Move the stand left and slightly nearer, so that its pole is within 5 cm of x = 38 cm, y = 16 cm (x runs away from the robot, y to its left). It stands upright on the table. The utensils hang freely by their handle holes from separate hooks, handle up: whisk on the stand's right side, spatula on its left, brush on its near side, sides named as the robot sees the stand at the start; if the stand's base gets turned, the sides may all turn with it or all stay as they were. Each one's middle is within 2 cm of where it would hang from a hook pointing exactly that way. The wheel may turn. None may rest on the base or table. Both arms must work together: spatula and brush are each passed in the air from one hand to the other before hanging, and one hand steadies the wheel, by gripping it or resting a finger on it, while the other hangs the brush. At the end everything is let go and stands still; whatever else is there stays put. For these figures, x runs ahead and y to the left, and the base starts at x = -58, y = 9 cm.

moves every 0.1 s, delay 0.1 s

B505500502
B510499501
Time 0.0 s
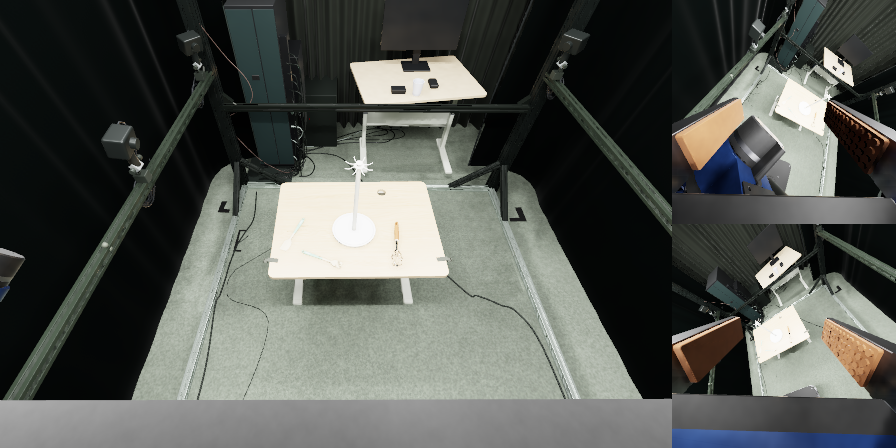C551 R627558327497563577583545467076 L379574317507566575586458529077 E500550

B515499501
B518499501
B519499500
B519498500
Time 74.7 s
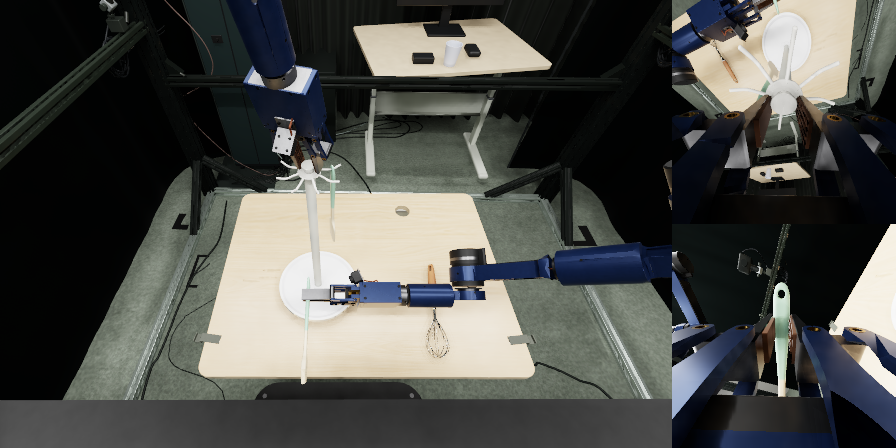C550 R483651326400499501500595531013 L488591356511595529406500535026 E500550

L486501497
L487502498
L487503498
L489506498
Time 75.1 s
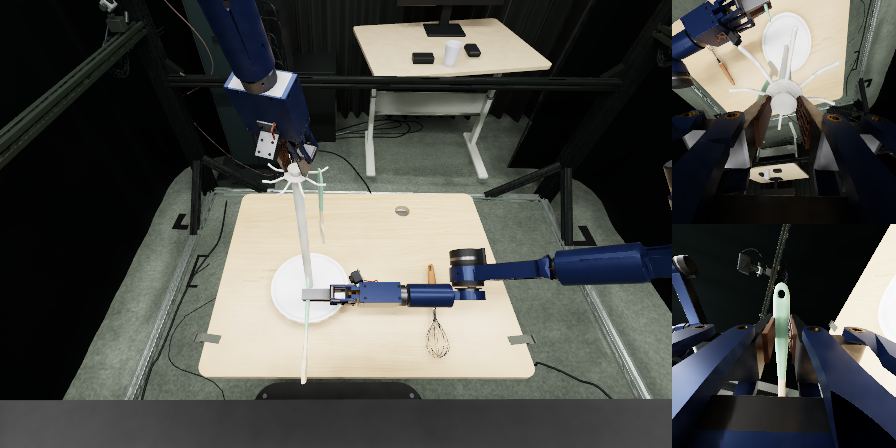C550 R483651326400499501500595531013 L482591355511595529406500535026 E500550

L491508499
L495508499
L498507500
L500506500
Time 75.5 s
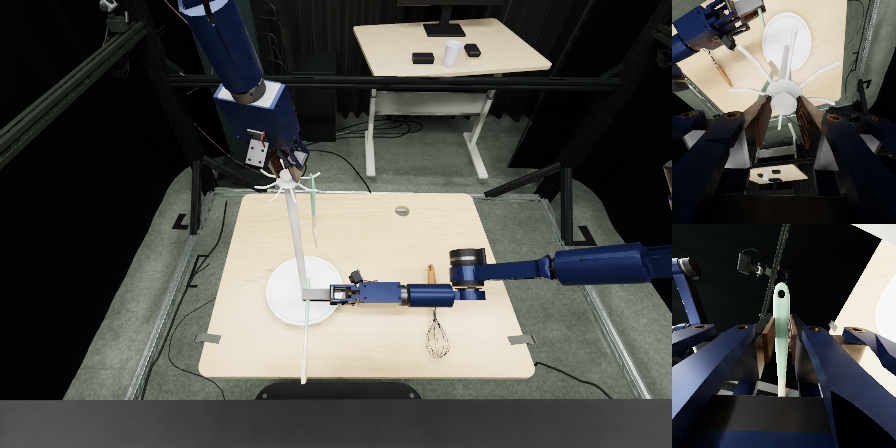C550 R483651326400499501500595531013 L480595355511595529406500535026 E500550

L500505500
L500502500500500500517
L500501500500500500517
L501501500500500500516
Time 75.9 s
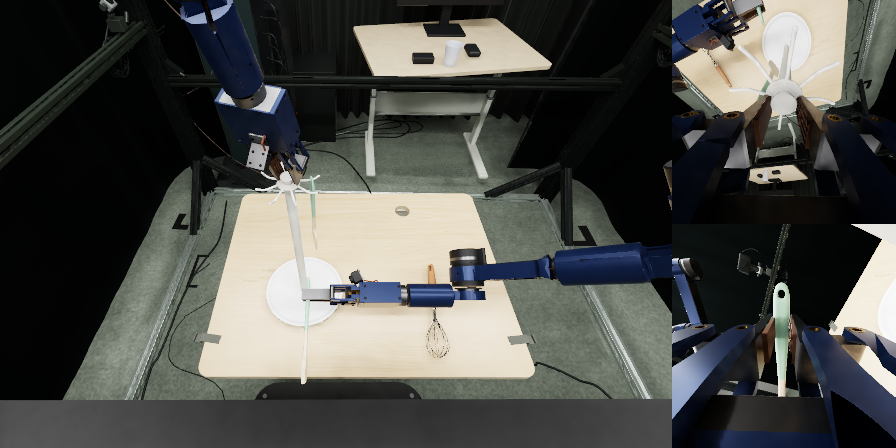C550 R483651326400499501500595531013 L480595355511595529406500535038 E500550

hold
hold
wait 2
L499495498
L498490496
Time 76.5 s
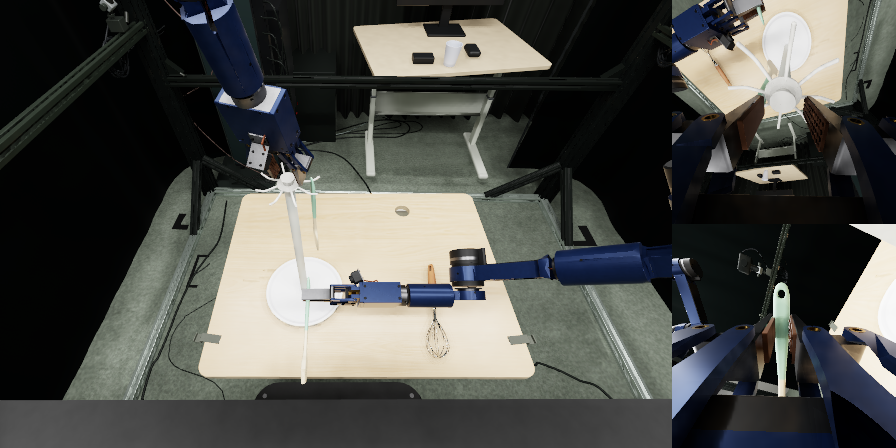C550 R483651326400499501500595531013 L480595355511595529406500535041 E500550

L500491493496493500500
L502494491493486500500
L503497494496491500500
L503498495496493500500
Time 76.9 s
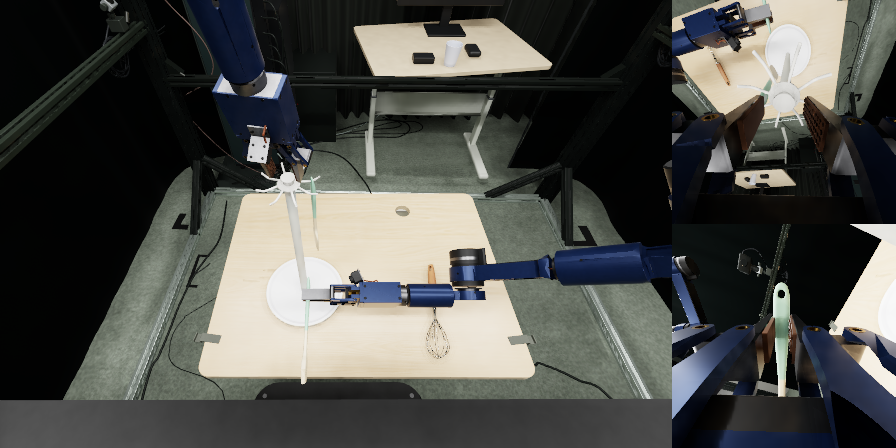C550 R483651326400499501500595531013 L479592352507597525403501523041 E500550

L503499493494489500500
L503499493495490501500
L503499493495491501500
L503500493495491500500
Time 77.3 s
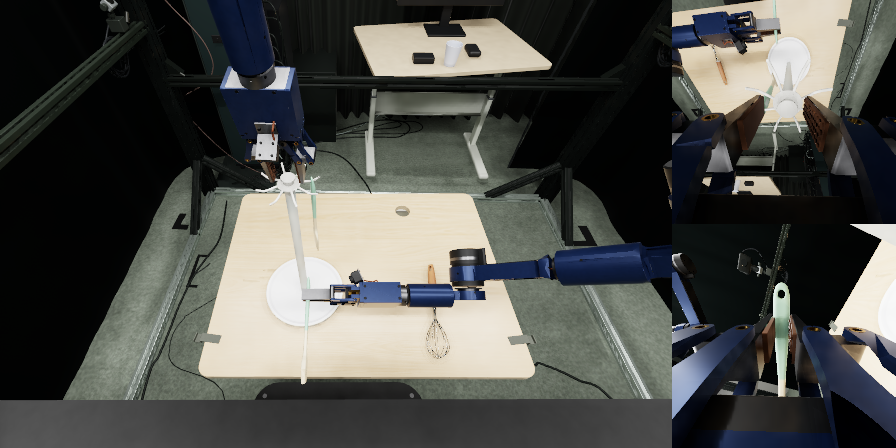C550 R483651326400499501500595531013 L480591349503598518400502507041 E500550

L503500494496492500500
L502499495496493500500
L502499495496494500500
L502500496497494500500
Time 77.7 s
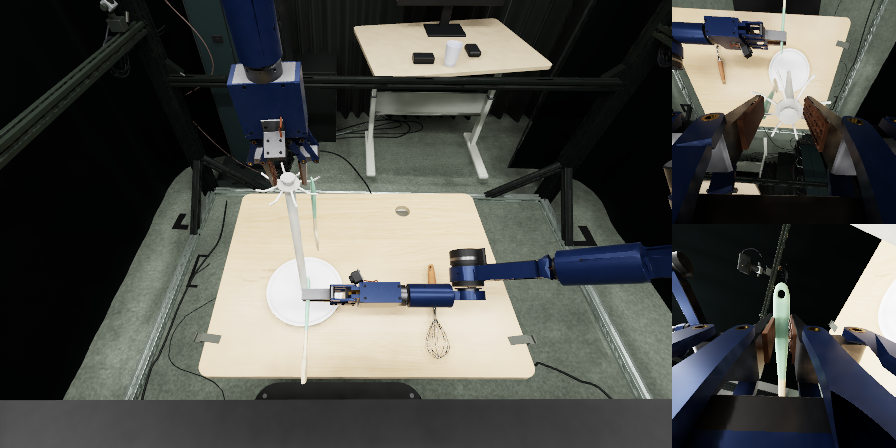C550 R483651326400499501500595531013 L481590347502599512400502496041 E500550

L502500496497495500500
L501500497497495500500
L501500497498495500500
L501499497498496500500
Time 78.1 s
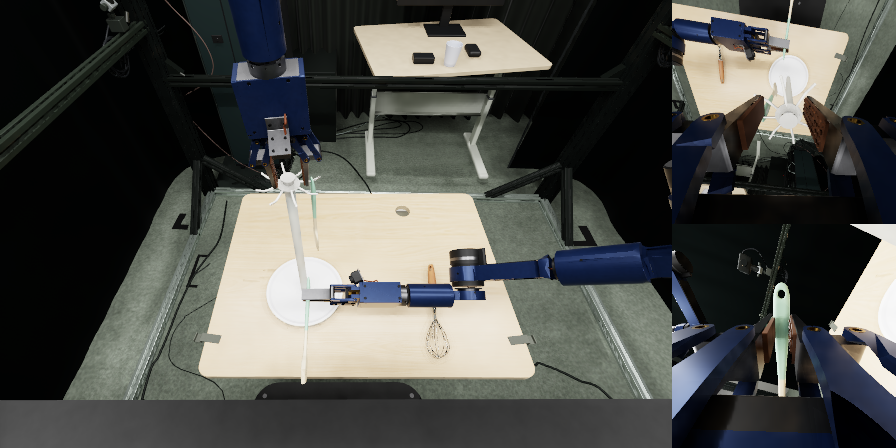C550 R483651326400499501500595531013 L482590345501600508401502488041 E500550

L501499498498497500500
L502497496496491500500
L503494493493485501500
L503496495495492500500
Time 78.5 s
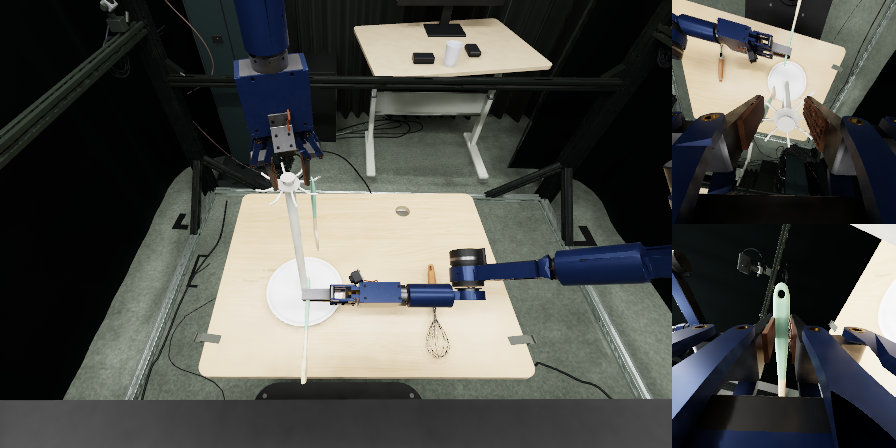C550 R483651326400499501500595531013 L482588343500600502403500474041 E500550

L502500499
hold
hold
hold
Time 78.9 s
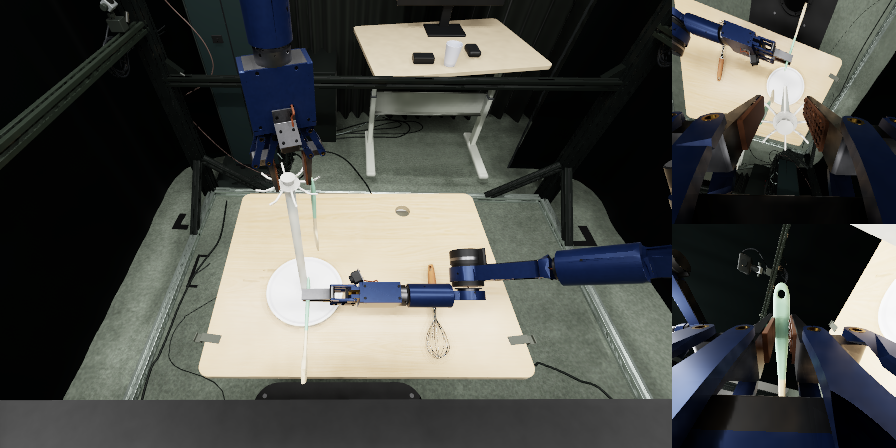C550 R483651326400499501500595531013 L483588343500600500404500473041 E500550

R503498500502500498490 L501506498500498500481
R506494500503500496490 L501512496500496500481
R508492502504500495490 L501514494500496501488
R505496502503500497490 L501508496
